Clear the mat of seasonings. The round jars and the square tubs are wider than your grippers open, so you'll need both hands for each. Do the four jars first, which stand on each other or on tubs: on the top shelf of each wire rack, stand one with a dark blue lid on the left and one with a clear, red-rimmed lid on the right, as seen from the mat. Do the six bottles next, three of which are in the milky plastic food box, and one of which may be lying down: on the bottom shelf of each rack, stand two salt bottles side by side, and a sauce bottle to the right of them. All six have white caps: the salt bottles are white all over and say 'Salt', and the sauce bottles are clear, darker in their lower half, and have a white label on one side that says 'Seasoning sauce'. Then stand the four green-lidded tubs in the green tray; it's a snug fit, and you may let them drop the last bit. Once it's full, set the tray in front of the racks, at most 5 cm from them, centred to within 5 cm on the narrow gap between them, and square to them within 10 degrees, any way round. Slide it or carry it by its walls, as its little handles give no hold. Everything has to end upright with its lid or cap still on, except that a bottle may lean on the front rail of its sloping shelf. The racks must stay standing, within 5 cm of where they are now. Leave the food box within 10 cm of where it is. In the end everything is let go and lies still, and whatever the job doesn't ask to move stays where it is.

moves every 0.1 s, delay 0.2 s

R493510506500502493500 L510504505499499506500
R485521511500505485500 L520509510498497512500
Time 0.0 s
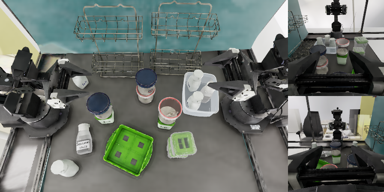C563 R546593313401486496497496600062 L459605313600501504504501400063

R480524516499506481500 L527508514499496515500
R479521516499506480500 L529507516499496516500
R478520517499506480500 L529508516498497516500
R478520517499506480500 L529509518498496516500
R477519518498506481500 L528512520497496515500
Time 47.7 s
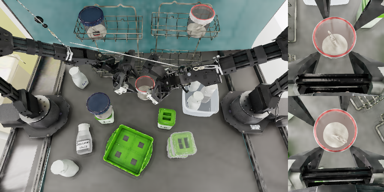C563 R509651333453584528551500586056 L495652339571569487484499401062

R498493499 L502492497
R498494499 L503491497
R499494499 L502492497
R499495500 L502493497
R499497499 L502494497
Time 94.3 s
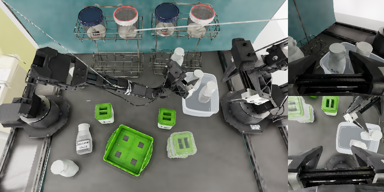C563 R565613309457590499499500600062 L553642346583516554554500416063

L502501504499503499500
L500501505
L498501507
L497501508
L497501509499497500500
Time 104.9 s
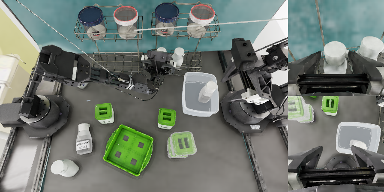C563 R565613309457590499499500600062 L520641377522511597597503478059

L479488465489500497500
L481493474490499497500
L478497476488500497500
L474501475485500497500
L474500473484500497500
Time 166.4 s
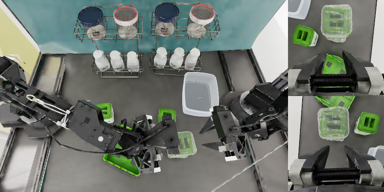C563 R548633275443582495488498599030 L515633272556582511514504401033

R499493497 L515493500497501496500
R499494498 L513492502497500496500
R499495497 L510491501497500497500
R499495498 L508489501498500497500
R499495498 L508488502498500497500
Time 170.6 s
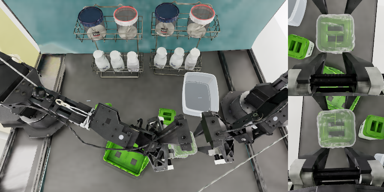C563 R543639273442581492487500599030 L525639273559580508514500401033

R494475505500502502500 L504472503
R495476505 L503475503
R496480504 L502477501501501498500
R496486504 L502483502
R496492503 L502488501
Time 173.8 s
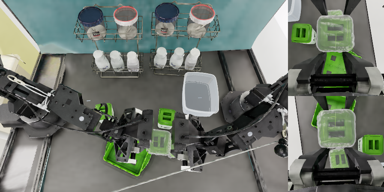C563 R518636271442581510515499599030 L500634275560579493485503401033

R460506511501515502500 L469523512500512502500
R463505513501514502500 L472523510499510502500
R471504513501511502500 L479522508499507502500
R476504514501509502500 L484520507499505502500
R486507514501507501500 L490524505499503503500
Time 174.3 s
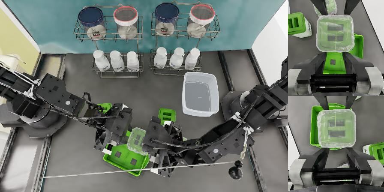C563 R504641271445581521534498594030 L487640279558579481465504407033

R492509515501505501500 L495526505499501504500
R496507514501503501500 L497526503500500504500
R498508513 L498527502500499504500
R500510513 L499525502500499504500
R501509513 L500523502500499503500
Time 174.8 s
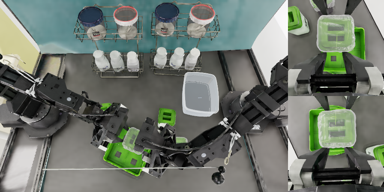C563 R501645271446581524538499592030 L485644281557579479461504408033

R501508513 L500522502500499503500
R501507512 L499521501500500503500
R500503511 L499518501500500504500
R500502510 L498515500500499504500
R500500510 L499512499500499503500
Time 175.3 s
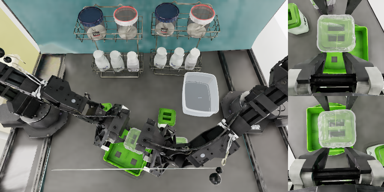C563 R502648272446581524539499592030 L486648281557579479461504408033

R500499511 L502508498499499502500
R500500510 L501509498
R500500510 L501509498
R499499510 L501508498
R499498508 L501509497
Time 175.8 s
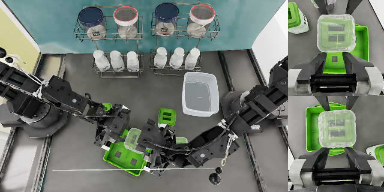C563 R502648272446580524538498592030 L486648282557580479462503408033

R499498508 L501509497
R499498506 L500505496
R498496505 L500503497
R498497505 L500502498
R499497504 L500501498
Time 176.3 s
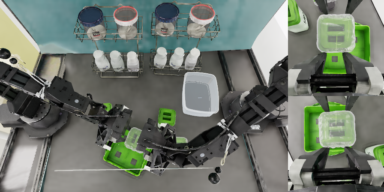C563 R503649273446580525538497592030 L487650282556580480463503407033

R499497504 L500500498
R499497504 L500500497
R498497505 L499500497
R498497505 L500500497
R498498505 L500500497
R498497505 L500500497
R498497505 L500500497
R498497505 L499500497
R498497505 L500500498
R498497505 L499500497
R501501504 L503503498501502500500
R503505503501503500500 L505505498501503499500
R502510503 L502513499501502500500
R501514502 L498518498
R499513502 L497515498
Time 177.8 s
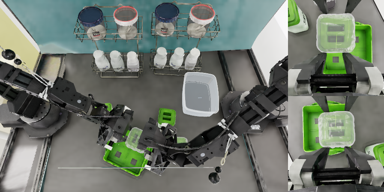C563 R504650274447580526541498591030 L488652283556581480461504408033

R501514503 L499514498
R504515504 L502514500
R503513504 L501511500
R502513504 L500510499
R502513502 L499511499
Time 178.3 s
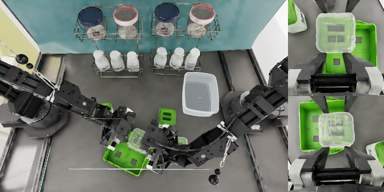C563 R505654274446580526541498591030 L489657283556581480461504408033

R502513503 L499511499
R502511502 L498509499
R501511502 L496508498500500501500
R501512502 L495510498
R501514502 L494512498
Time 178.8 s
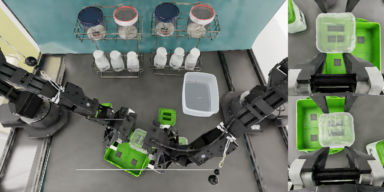C563 R506657275446580526541498591030 L490660284556581480461504408033

R501512500 L494509498
R501508501 L494506497
R501507501 L495505497
R501506501 L495504497
R501506501 L495504497
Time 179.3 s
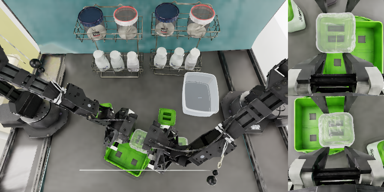C563 R506659275446580526541498591030 L490662284556581480461504408033

R501507500 L495503497
R501506501 L495503498
R501506501 L494504497
R501506501 L494504497
R501506501 L494504497
R501506500 L495503497
R501507501 L495504498
R501506500 L494504497
R501506501 L495503497
R501507501 L495504497
R501506500 L494504497
R501506500501499498500 L493503498
R502506499 L492502499500501502500
R504502497500499499500 L489501499
R507498496 L487500501
R511493494 L485496502
R514489490 L482495504501502502500
R514479485499499499500 L486484504
R513471482498497499500 L488477504501502501500
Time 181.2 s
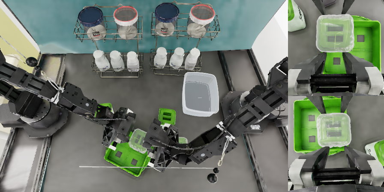C563 R506657276446579527542498591030 L488660284556580479461503408033

R517474486499496499500 L490477505
R521480488499494498500 L494479507501499501500
R530492497499491497500 L499490511500497503500
R537499505499488496500 L503499515500496504500
R532502504498489496500 L503504515500496504500
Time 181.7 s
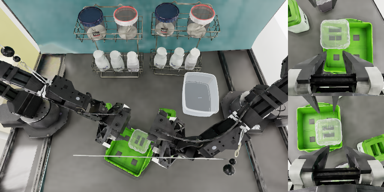C563 R510646279446579527543499590030 L486650284556580479460504408033

R532507507499491496500 L507507518500495503500
R536510509499491496500 L512507522500494503500
R539512511499491496500 L515507526500493503500
R538513512499491496500 L517507527500493503500
R538515513499491496500 L519507528500492503500
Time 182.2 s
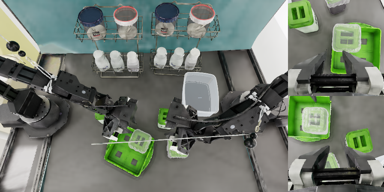C563 R523645287445581520532499595030 L492649291557580482467503406033

R537515512499491496500 L519507527500492503500
R533514511499491496500 L518505525500492502500
R528512509499492496500 L515503522500493502500
R524511507499493496500 L512504518500494502500
R518511501499494496500 L507504513500496502500
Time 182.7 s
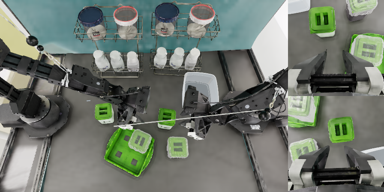C563 R536647298444582514523499597030 L502650301559580488478502402033

R510512498499495497500 L506506509500496502500
R505513495499495497500 L506507507500497502500
R504513495499495497500 L506508506
R504512494500495497500 L503506506500498502500
R502512491500496496500 L501506504
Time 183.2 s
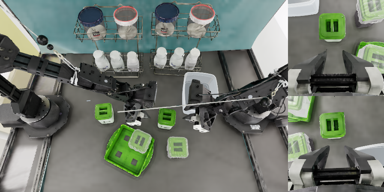C563 R540648303444582511519500598030 L508650305560580491484501401033

R499513490500496496500 L501506504
R497514490500496496500 L501507502
R495513489499497497500 L502506502500500501500
R496511488499497498500 L500505502
R498509488499496498500 L498505502
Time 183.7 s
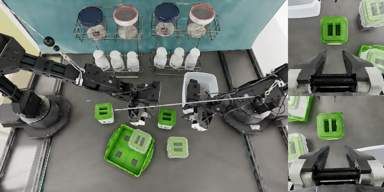C563 R539651304444582511518500598030 L511652306560580492485501401033

R499507488499497498500 L497503503
R501508488499497497500 L496504502
R501507487499497497500 L496503503
R501507487499497497500 L495504503
R500504489500497498500 L496503502
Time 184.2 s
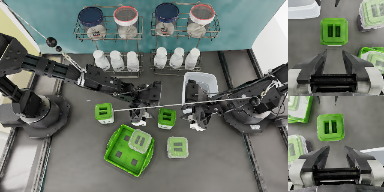C563 R538652304444583510518500598030 L511652306560579492485501401033

R500503492500497499500 L496503502
R500501495 L497503501
R500500498 L497502501
L497502500
hold
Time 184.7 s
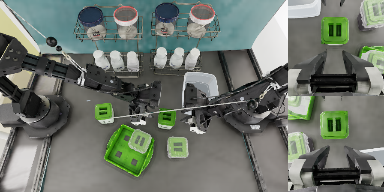C563 R538653302446583509516500599030 L511652306560580492485501401033

hold
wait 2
R501512501501500499500 L499513500500499501500
R503525503502500497500 L498529498499500503500
R503531504501500497500 L500535498
R502531504 L503532498
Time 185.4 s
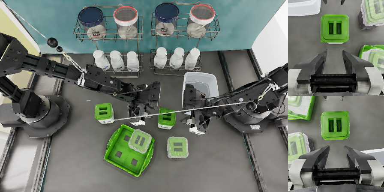C563 R537654301445583509515500599030 L510655306559581492485501401033

R496521505 L509520498500499500500
R491511505500501500500 L514510498501500499500
R491505507 L515503497
R490501506 L515499497
R493498505 L512497497
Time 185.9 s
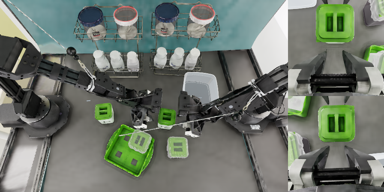C563 R535663301447584508514499599030 L512664306557582492485501401033

R495497504499502501500 L509496496500500498500
R495497504 L509495497499500497500
R495496504500502502500 L509495496499500497500
R495495504 L508491497500500497500
R496494503499501502500 L509488497500500496500
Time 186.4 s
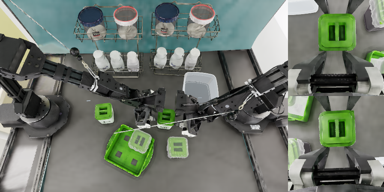C563 R533662301446584508514500599030 L515664307558581493486501401033

R495491503499502502500 L510483496500500495500
R494487503499502503500 L510478497500500494500
R493483502499501504500 L512472497499500494500
R493480502499501504500 L512469496499500494500
R493476503499501504500 L512466497499500494500
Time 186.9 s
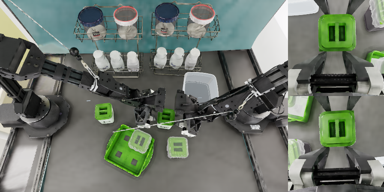C563 R532661301446584508515500599030 L515662307559581493485502401033

R494473503499501504500 L511463496500500494500
R494472503499502503500 L511462497500500494500
R494471503499502503500 L510463497499500494500
R496476503499502502500 L508467496499500495500
R497480504 L507471496499500496500
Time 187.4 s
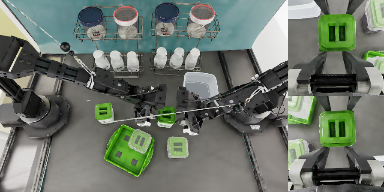C563 R532655301446584508514500599030 L515656307558581493485502401033

R497486503 L508476496499500496500
R497490504 L508481496499500496500
R496492504 L506487496500500496500
R496493504 L503489496500500497500
R496492504 L504489496500500497500
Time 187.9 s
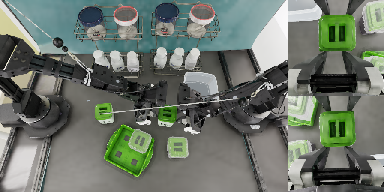C563 R533651301446584507515501599030 L515652307558581493485502401033

R497493504 L504489496499500497500
R497494503 L504490495499501497500
R497495503 L504490495499500497500
R497496503 L504490495500501497500
R497497503 L504490495500501497500
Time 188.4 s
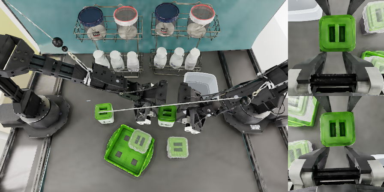C563 R532650301445583507515501599030 L515652307558581493486502401033

R498498502 L504489495499500497500
R498498502 L505489495499500496500
R498498502 L505490494500501497500
R498499502 L504490495499501497500
R498498502 L505491495499500497500
R498498502 L504491494499500497500
R498499502 L505490495500501497500
R498498502 L504491494499501497500
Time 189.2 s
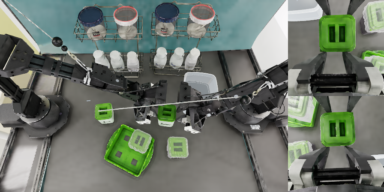C563 R532650301445583507515501599030 L515652307558581493486502401033

R498498501 L505490494499500496500
R498498502 L504491494499500497500
R497491500 L507481494500501496500
R497485499 L510472494500500495500
R497478496 L508465490499501495500
R496474492 L506462487499501495500
R494475485501500502500 L504462479499502495500
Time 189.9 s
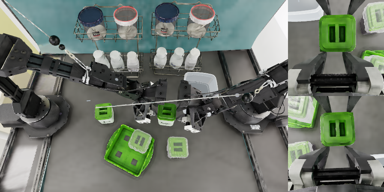C563 R532646302445583508516501599030 L514648308558581494486502401033

R491478480502500502500 L502464474500502495500
R489481474502501502500 L500466468500503496500
R486483471502502502500 L497469466500504496500
R484485469502503502500 L493474464500504497500
R482486469503503502500 L489478464500504498500
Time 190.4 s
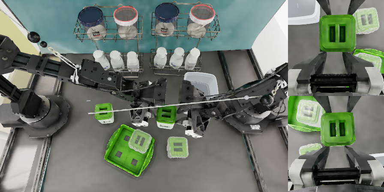C563 R529637293444582510518500598030 L512639299558581493483503401033

R479488469503503502500 L487480464500504498500
R477490470503504502500 L485483464500504498500
R474493471503504503500 L483487465500504498500
R472494472503504504500 L481490466500504498500
R469497474503505504500 L479494467500504498500
